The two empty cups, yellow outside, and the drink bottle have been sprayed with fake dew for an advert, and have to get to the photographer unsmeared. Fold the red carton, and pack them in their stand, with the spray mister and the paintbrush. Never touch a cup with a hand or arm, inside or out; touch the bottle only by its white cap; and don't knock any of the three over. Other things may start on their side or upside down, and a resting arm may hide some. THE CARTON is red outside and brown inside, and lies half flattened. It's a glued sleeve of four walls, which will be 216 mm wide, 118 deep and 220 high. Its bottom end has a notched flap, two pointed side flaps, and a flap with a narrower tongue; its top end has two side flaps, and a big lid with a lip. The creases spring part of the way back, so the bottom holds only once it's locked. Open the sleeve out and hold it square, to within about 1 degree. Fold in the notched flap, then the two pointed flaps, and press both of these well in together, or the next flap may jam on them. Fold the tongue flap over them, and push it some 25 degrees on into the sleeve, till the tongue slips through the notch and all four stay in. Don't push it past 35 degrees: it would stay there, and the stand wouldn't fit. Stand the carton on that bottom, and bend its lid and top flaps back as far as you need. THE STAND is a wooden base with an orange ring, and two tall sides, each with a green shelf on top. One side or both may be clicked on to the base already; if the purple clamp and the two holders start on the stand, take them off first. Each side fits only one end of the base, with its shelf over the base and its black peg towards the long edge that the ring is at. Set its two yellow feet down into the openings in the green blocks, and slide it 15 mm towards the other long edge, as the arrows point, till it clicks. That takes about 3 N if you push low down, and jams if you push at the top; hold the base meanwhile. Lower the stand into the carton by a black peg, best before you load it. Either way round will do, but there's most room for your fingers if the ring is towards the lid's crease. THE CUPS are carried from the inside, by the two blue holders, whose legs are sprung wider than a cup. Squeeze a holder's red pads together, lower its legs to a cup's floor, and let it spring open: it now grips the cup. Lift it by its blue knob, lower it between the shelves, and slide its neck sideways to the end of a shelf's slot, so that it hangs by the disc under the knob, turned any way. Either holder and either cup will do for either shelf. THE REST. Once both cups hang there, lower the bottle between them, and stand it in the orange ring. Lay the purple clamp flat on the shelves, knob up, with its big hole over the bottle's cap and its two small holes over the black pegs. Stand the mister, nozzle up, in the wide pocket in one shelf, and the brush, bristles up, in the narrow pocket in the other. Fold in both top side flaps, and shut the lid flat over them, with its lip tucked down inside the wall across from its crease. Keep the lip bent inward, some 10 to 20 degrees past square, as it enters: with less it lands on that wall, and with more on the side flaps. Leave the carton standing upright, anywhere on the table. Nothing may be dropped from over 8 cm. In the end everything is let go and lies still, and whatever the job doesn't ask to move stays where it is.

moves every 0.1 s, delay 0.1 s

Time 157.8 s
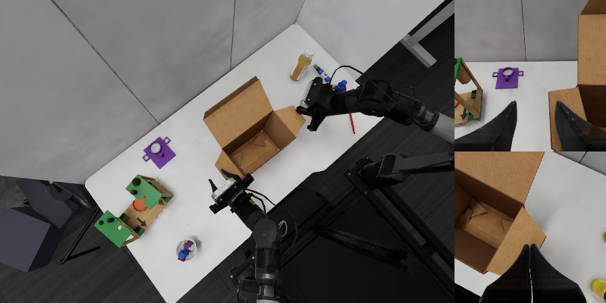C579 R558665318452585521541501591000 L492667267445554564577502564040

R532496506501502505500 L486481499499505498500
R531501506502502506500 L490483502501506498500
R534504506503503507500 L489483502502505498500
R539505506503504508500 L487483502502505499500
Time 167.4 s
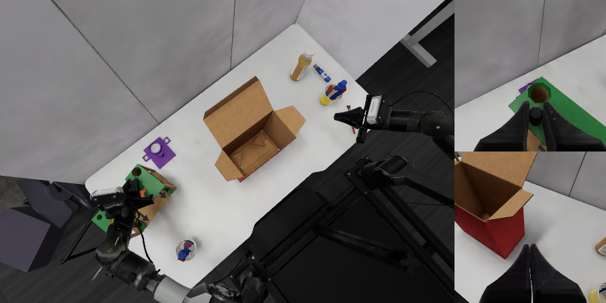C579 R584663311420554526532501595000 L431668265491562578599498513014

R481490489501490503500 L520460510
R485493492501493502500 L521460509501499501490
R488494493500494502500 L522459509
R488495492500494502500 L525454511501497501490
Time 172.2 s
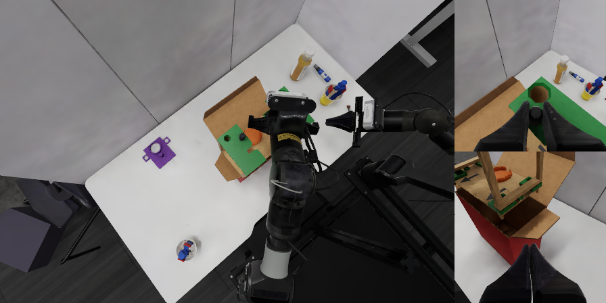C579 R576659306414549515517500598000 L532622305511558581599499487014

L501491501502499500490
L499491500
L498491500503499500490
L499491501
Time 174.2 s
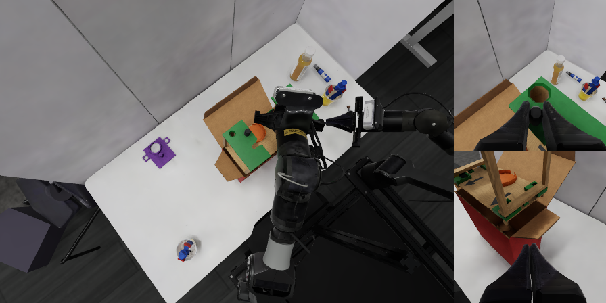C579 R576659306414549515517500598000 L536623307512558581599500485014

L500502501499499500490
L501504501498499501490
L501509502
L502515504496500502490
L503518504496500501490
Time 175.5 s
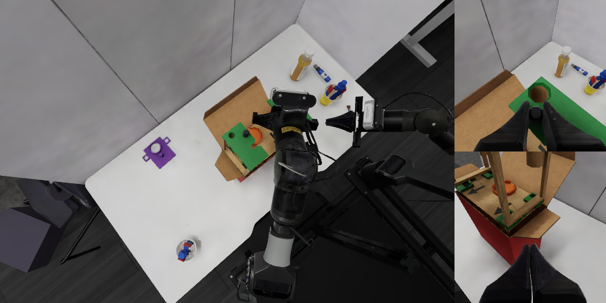C579 R576659306414549515517500598000 L535631309509562578599501488014

L502502500
L503500500
L502500500
L502500500
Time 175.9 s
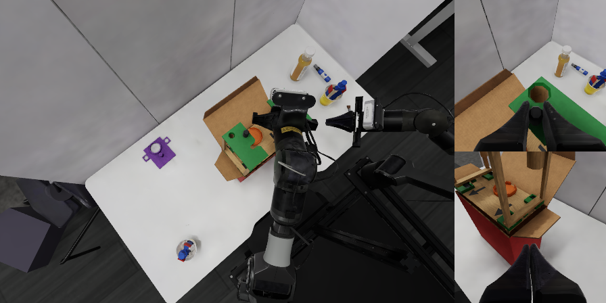C579 R576659306414549515517500598000 L536632309509562578599501487014

L503500500
L502500500
L502500500
L502500500
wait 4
L502502500
L504505500500501500490
L503508500
L502510500
L500509500
L500506500
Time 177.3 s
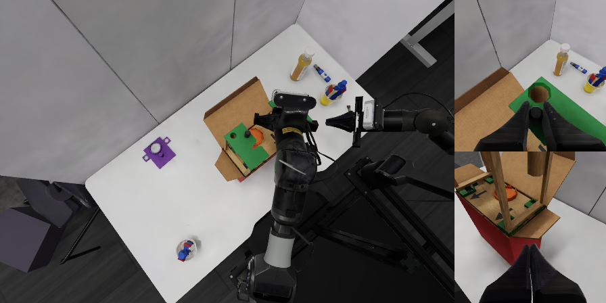C579 R576659306414549515517500598000 L537635310510563577599501486014

L500505499
L499506499
L499506499
L499504499
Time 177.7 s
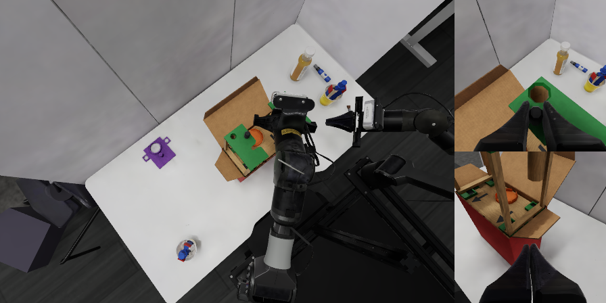C579 R576659306414549515517500598000 L537637310510562577599501486014

L499502499
hold
hold
hold
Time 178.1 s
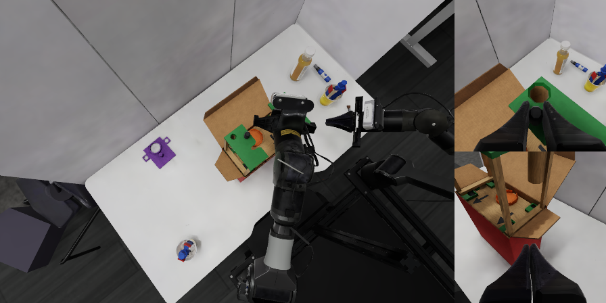C579 R576659306414549515517500598000 L537638310510562578599501486014

L499503499
L498505499500500499490
L497514500
L497522501
L497533501
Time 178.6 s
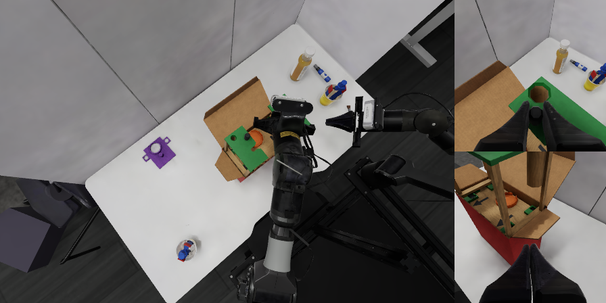C579 R576659306414549515517500598000 L537639309511562578599501486014

L497540501
L497529501
L498529502
L498532502
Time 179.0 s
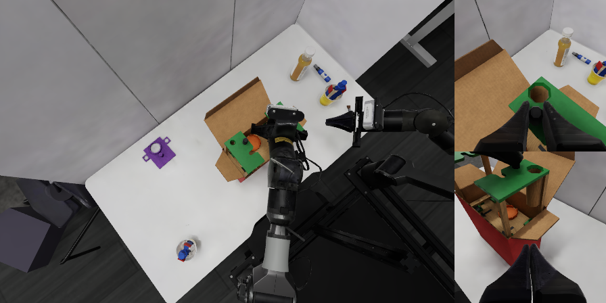C579 R576659306414549515517500598000 L537653309511563577599501485014

L498526501
L497530501
L497533501
L497527502
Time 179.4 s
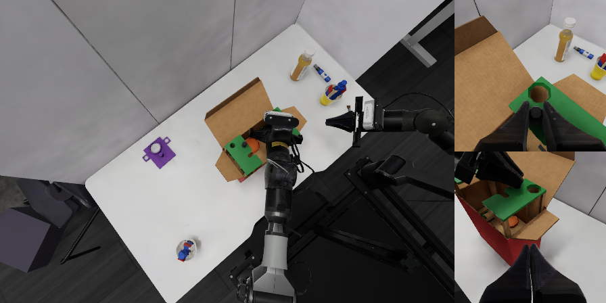C579 R576659306414549515517500598000 L537663309511563577599501485014

L497528502
L497528502
L497530502
L497522502
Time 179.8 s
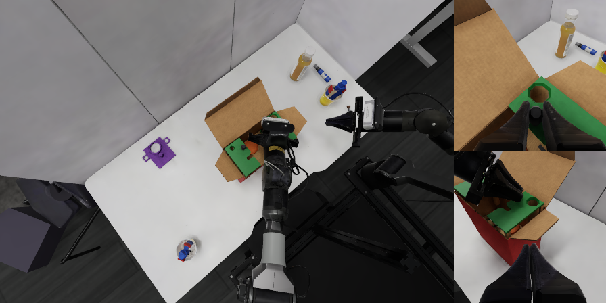C579 R576659306414549515517500598000 L537671308512561578599500485014

L497520502
L497518502
L497518502
L497518502
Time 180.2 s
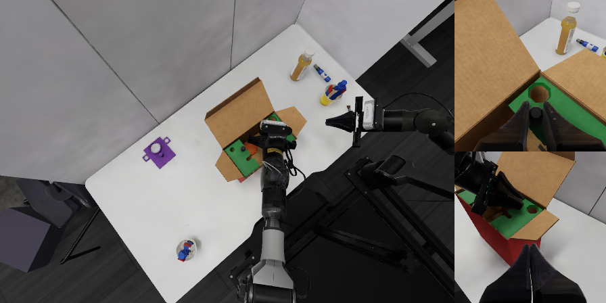C579 R576659306414549515517500598000 L537676308512561578599500485014

L496517502
L496516502
L496515501
L496512501
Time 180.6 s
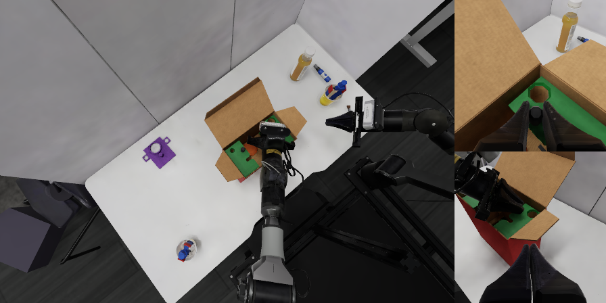C579 R576659306414549515517500598000 L537680308512561578599500485014

L497511501
L497511501
L496510501
L496509501
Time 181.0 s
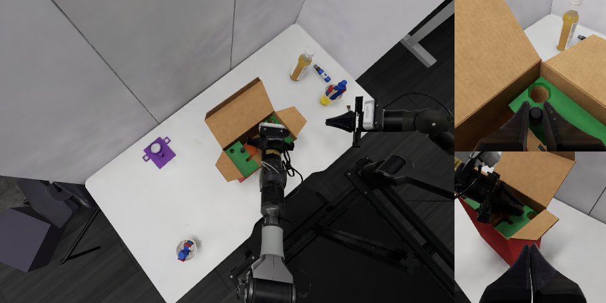C579 R576659306414549515517500598000 L537681308512561578599500485014

L497508501
L497507501
L497507501
L497506500
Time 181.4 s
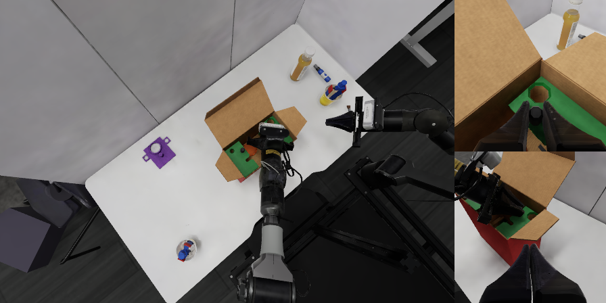C579 R576659306414549515517500598000 L537682309512561578599500485014

L498505500499499499514
L499504500499500499509
L499503499499500499506
L500504499
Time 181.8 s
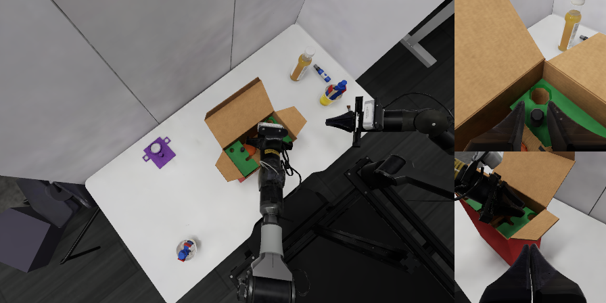C579 R576659306414549515517500598000 L536682309512561579599500486023

L501504498
L501504498
L500504499
L500503499
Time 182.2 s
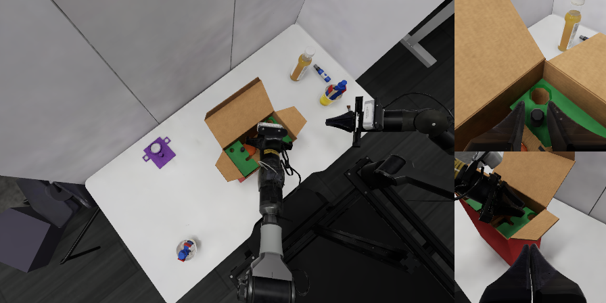C579 R576659306414549515517500598000 L536682309512561579599499485023

L500503499
L500502499
hold
hold
R502503508500503499514 L500497497
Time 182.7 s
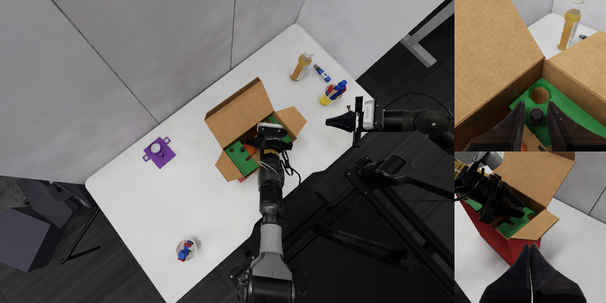C579 R576659306414549515517500598000 L537683309512561578599499485023

R505506515500505497506 L500492496
R510511527499508495505 L500485494500500501500
R515514537499511493500 L499476492
R517515538499512493500 L499471492501499501500
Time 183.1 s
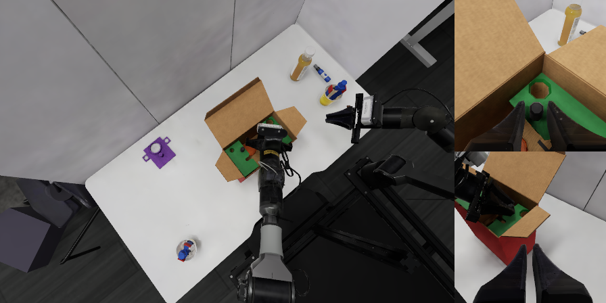C579 R577661311417552519523501597007 L536683307512563576599499486023

R520516536500511492516 L498469491
R523516536499511492515 L497469490
R524517536499511492507 L498470489
R518513526499508494500 L499476492
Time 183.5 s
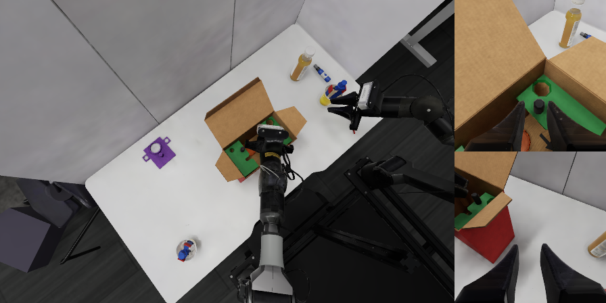C579 R583666324424559529537501593023 L535676304510564576599500487023

R521513525499508494516 L493479489502499499500
R525513527499509494516 L487480485501498499500
R529515531498511493507 L484480480
R522512522499508494500 L487485483
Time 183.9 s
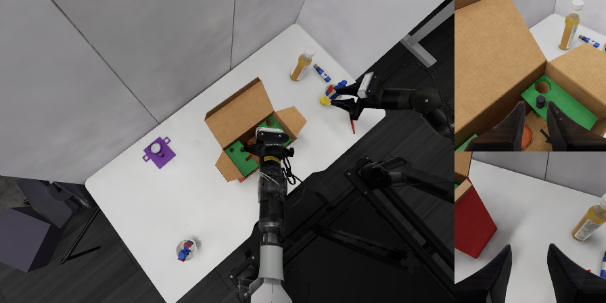C579 R590671333432564535547501588038 L532671300510564576599499488023

R525512521498508494500 L484488480500498499500
R529514522497509494500 L479489475500496499500
R534516526497510494500 L475489470499495499500
R526512518497507495500 L481490477500497499500
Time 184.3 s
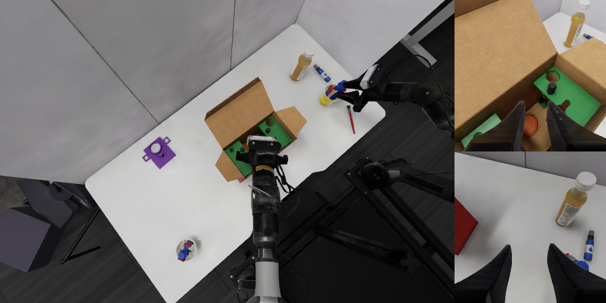C579 R599675341439569540556501583038 L526668293508565576600498491023

R527512516497507495500 L481490476500497499500
R531513516497508495500 L479490472500497499500
R536515519496510494500 L475489467500496499500
R526511513498506495500 L483491477501497499500
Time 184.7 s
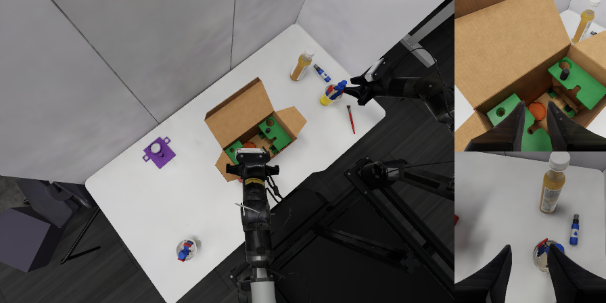C579 R608680347447573543564502577038 L518666284505566575600497496023

R519507508498504496500 L483492476501497499500
R515506505498503497500 L480494472501496500500
R517506506498504497500 L476493466500495500500
R512505504499503498500 L484494477501497500500
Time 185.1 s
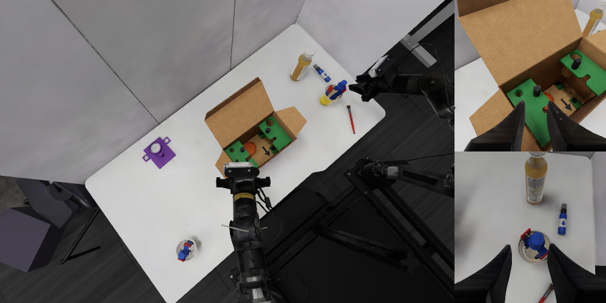C579 R614682350452576544568501573038 L511664276502566575600496501023

R508503502 L485495476501496500500
R505502500 L483497471501495500500
R504502500 L479498465500494500500
R503502500 L486497475501496500500
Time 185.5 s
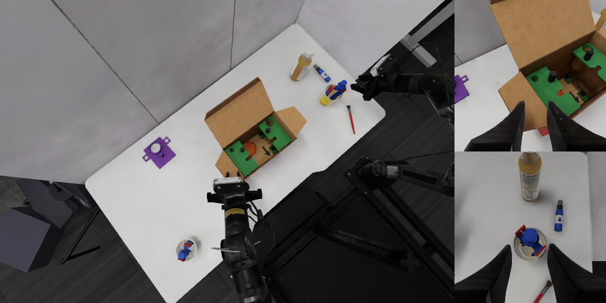C579 R616683351453576544570502572038 L504664267498566575600496507023

R503502500 L487499475501496500500
R502502500 L484502470501494500500
R502501500 L480504464500493501500
L488501475501495501500
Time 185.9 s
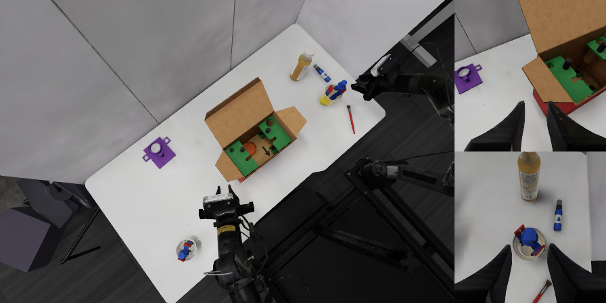C579 R616683351453577544570501572038 L498664257492566575599496514023

L489503475501495501500
L487506471501493501500
L484508466500492501500
L490505475500494501500
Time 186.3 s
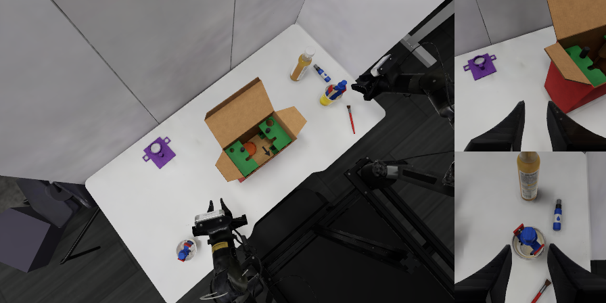C579 R617683351454577544570501572038 L492667247485566574597497522023

L493504479501495501500
L493504480501495502500
L493505480501494502500
L495504483501495502500
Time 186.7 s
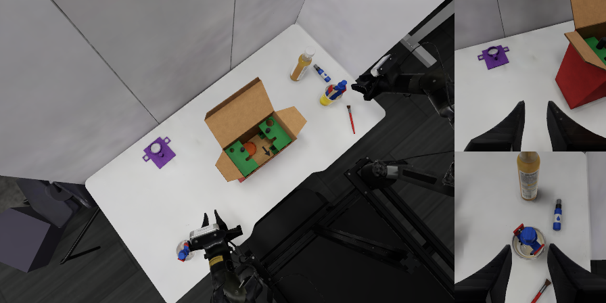C579 R617683351454577544570501572038 L488669239479566572595498530023

L496503486501496501500
L497501489
L499501491501498501500
L500501492500498501500
